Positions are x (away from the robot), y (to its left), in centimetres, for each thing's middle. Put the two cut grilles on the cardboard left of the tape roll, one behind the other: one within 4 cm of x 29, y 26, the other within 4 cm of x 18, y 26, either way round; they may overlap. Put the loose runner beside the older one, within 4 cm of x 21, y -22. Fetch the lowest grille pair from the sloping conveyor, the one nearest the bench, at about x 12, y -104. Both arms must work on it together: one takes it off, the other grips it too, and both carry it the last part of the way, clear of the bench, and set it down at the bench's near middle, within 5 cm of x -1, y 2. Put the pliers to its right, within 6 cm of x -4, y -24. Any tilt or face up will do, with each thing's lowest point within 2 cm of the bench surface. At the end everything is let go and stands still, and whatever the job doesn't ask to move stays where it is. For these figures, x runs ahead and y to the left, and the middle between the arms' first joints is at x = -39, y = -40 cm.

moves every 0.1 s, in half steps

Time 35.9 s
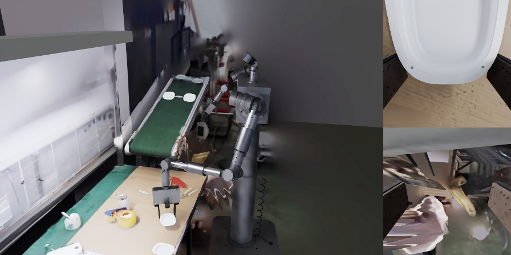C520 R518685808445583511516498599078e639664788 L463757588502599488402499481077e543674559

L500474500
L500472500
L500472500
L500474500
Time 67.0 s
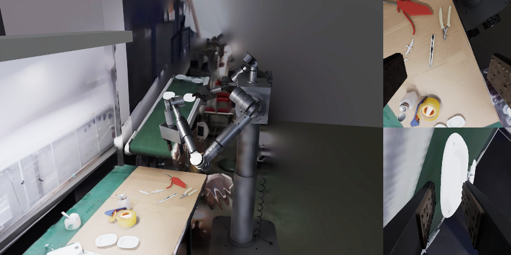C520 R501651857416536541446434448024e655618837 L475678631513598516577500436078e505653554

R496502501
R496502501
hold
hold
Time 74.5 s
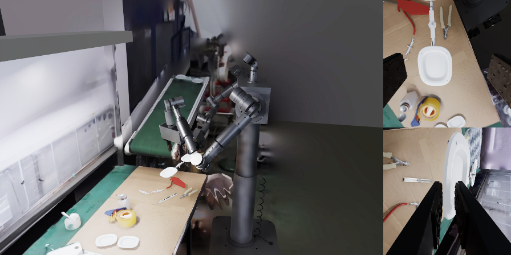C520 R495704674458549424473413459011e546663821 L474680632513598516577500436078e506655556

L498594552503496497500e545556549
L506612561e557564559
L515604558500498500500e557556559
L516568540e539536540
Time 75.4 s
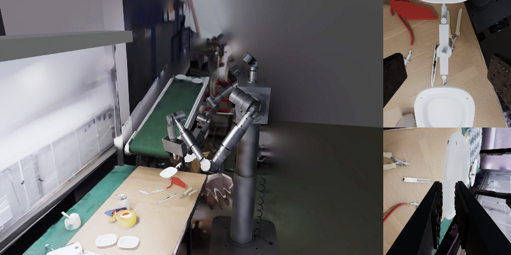C520 R495704674458549424473413459011e546663821 L477704645514598516578500438078e518667568

L499504501499500501460
L496508501499500501460
L497510500500500500468
L497510500500500500485
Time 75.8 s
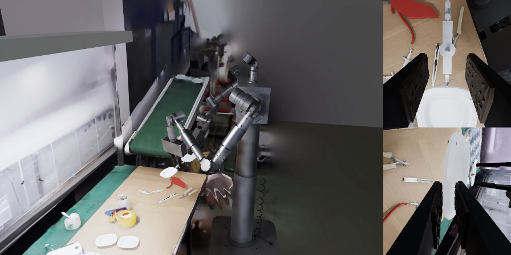C520 R495704674458549424473413459011e546663821 L476705645513598516578500438032e518667568

L497508500500500500494
L499504501
L500506500
L500506500
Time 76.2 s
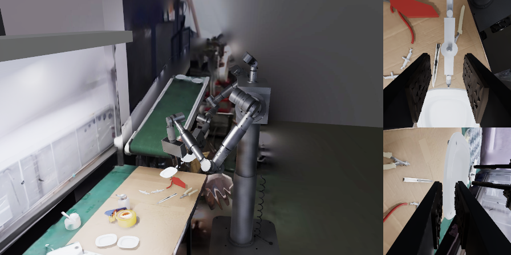C520 R495704674458549424473413459011e546663821 L475706645513598516578500438029e518667568

L500506500
L500506500
L500506500
L500506500
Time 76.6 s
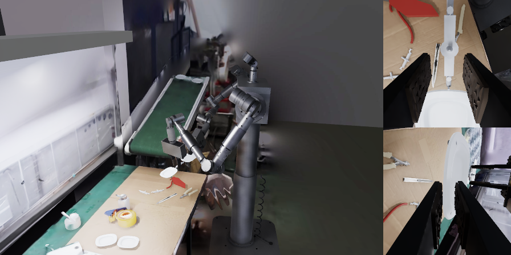C520 R495704674458549424473413459011e546663821 L475707645513598516578500438029e519667568

L500504500
L501504499
L500506500
L500506500
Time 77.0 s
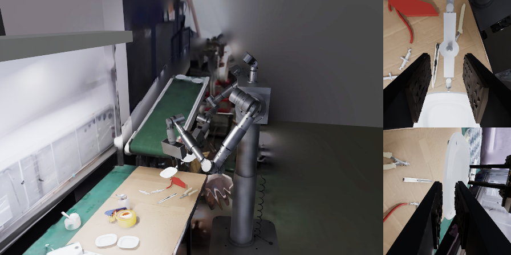C520 R495704674458549424473413459011e546663821 L475708645513598516578500438029e519668568

L500504500
L500504500
L500506500
L500506500
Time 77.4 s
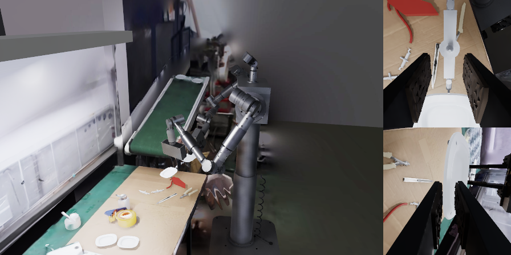C520 R495704674458549424473413459011e546663821 L475709645513598516579500438029e519668567

hold
hold
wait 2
L500500500500500500495
L501500499500500500495
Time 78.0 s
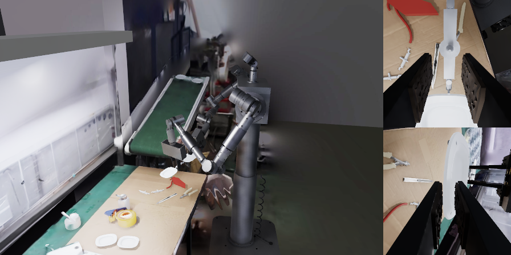C520 R495704674458549424473413459011e546663821 L475710645513598516579500438026e519668567

L500500500500500500493
L500500500500500500493
L500498500500500500493
L500500500500500500493
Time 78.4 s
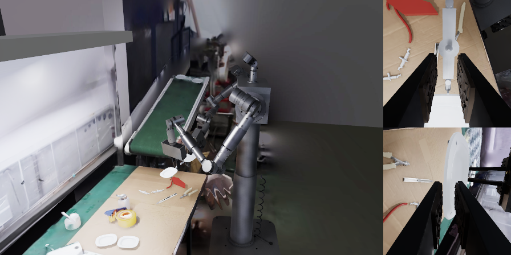C520 R495704674458549424473413459011e546663821 L475710645513598516579500438017e519668567

L500500500500500500493
L500500500500500500494
L500500500500500500495
L500500500500500500495
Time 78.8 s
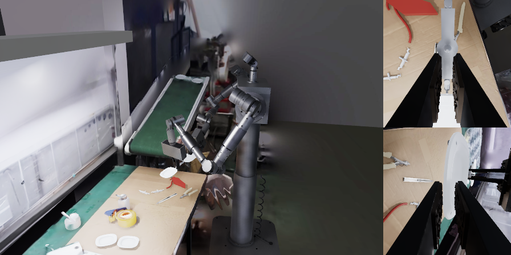C520 R495704674458549424473413459011e546663821 L475710645513598516578500438008e519668567

L500500500500500500495
L500500500500500500495
L500500500500500500495
L500500500500500500495
L500500500500500500506
hold
